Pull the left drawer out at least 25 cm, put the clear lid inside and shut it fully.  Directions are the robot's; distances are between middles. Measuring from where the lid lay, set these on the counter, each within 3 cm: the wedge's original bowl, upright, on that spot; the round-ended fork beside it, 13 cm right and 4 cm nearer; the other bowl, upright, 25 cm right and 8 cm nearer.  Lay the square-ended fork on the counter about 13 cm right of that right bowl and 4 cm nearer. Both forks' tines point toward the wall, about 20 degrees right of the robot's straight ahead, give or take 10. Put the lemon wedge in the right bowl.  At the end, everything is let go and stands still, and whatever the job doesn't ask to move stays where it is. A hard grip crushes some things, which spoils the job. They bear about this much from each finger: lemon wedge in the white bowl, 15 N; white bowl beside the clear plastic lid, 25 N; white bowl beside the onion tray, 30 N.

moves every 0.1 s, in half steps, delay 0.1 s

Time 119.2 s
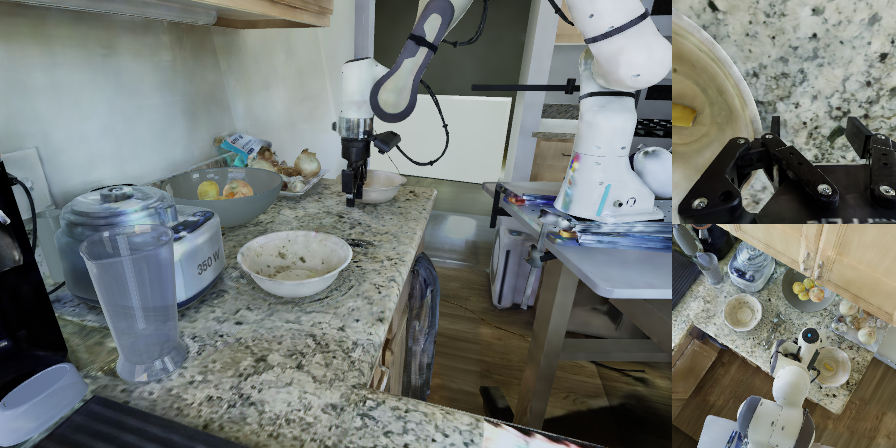C522 R514591511501600500466500406066e595444496

R532496555
R531494550
R528494546
R524492528
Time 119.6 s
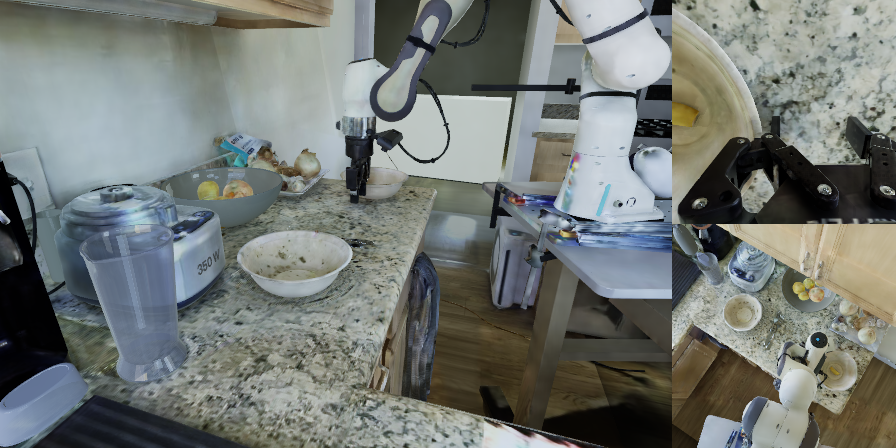C522 R517591520501600500466501406066e596444499

R517492514
R514492503
R513492499
R513492497
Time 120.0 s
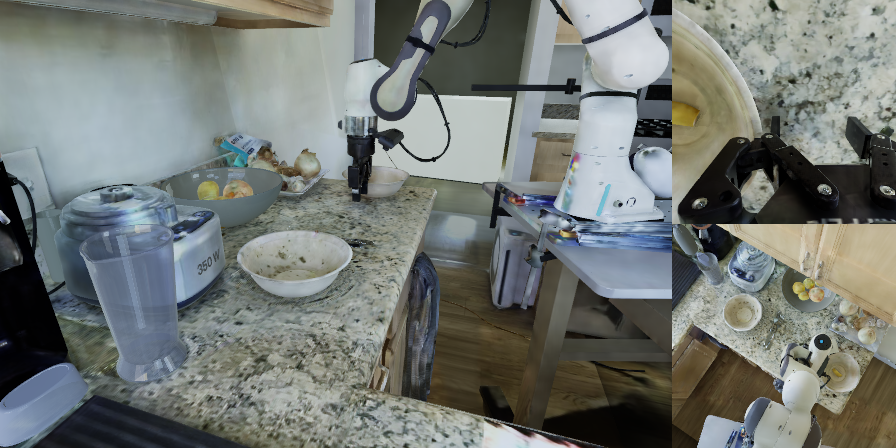C522 R517591521501600500466501406066e597443500

R513492497
R511492498
R504494499
R500496500
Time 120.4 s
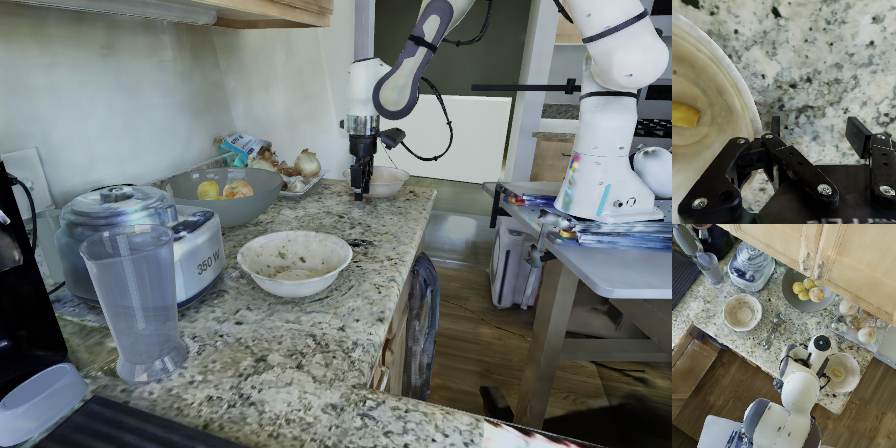C522 R519590521501600500468501405066e597442500

hold
hold
hold
hold
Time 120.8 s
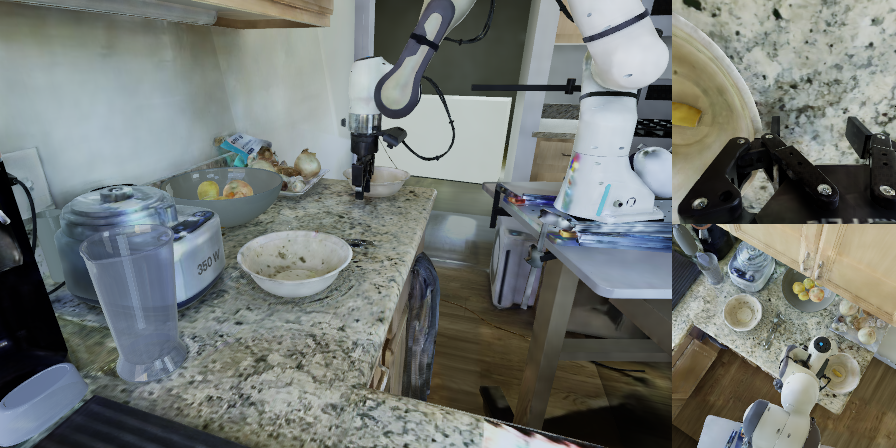C522 R519590521500600500468500405066e598442500

hold
hold
hold
hold
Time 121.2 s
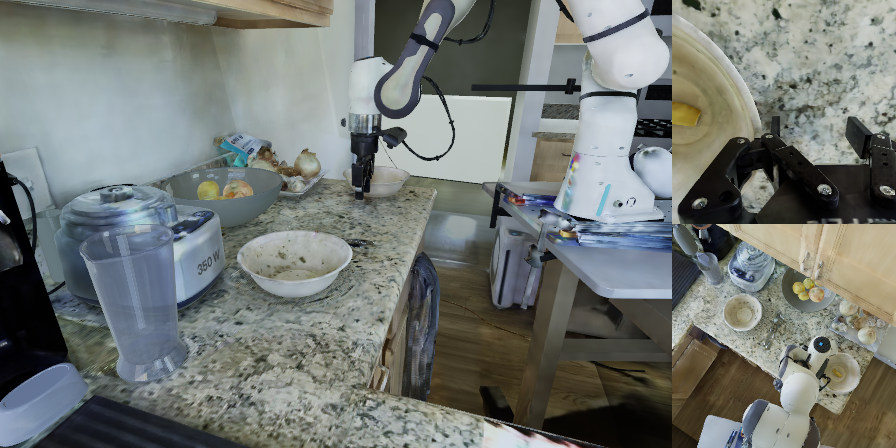C522 R519590521500600500468500405066e598441499

hold
R497486497
R496470493
R490434481
R489400469
R479398430499494498496
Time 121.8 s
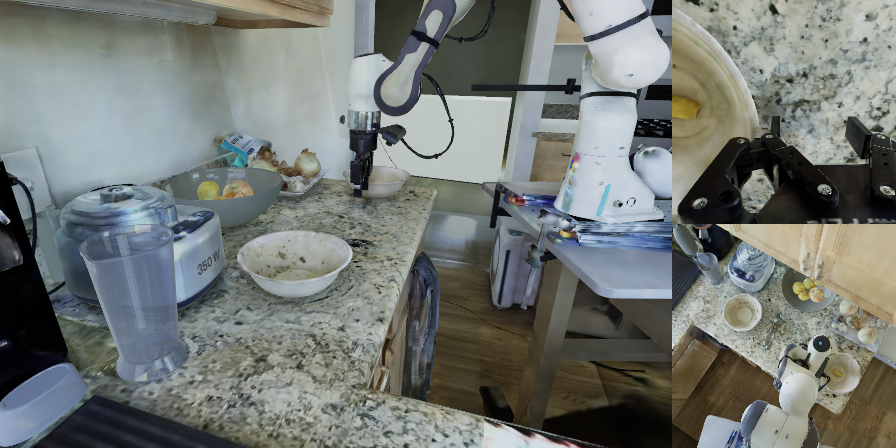C522 R516583519499600500469500405066e601439497

R471408393499490496500
R460442361499488496486
R454472346499488496490
R450494345501488494482
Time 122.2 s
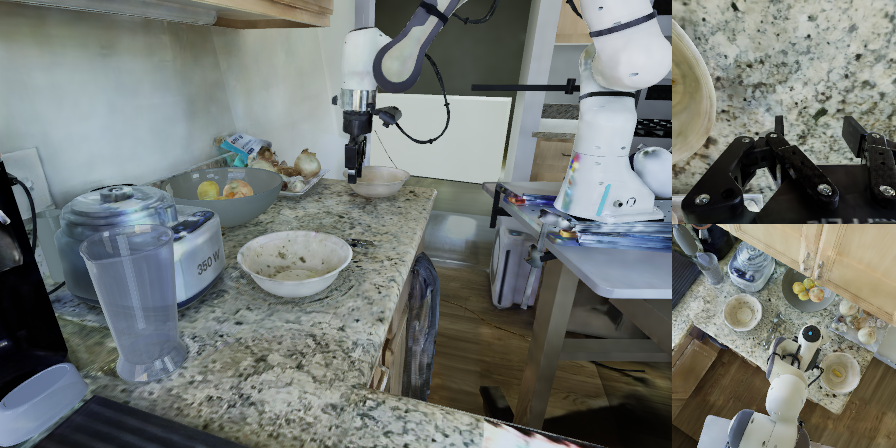C522 R511574501498600499476499403051e604436492

R446504352501488494491
R440510359503486495483
R434514361505486495490
R436530376505490495488
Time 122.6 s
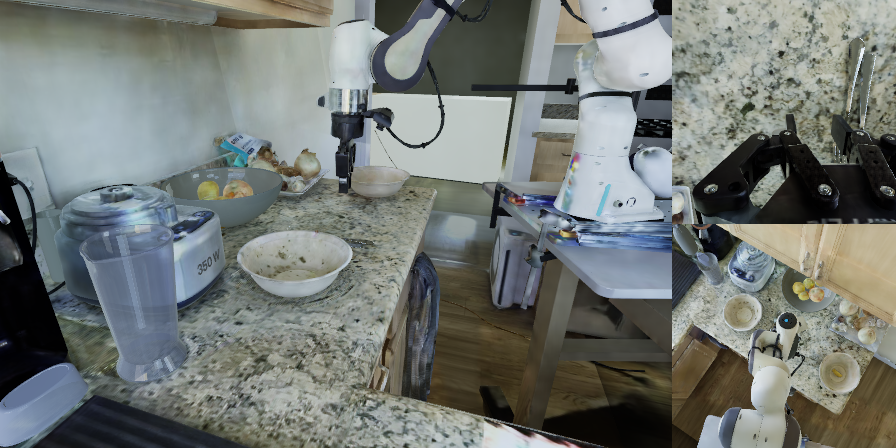C522 R504573477498600498484497401032e600438485

R441546390506494493500
R452554423506498493500
R460556450505500495500
R472540479505502495500
